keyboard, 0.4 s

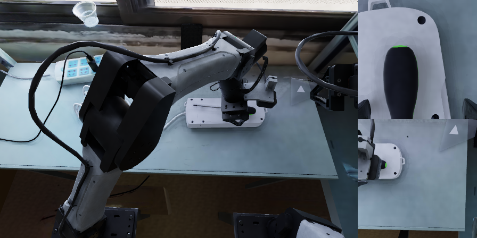R 293 291 181, 0 91 42, 100 0 -1, 98. L 168 501 255, 37 92 -11, -15 -6 -99, 76. Camera 554, -2 91 42, 100 2 0

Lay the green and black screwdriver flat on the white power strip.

L> a18 r42 w5 z22
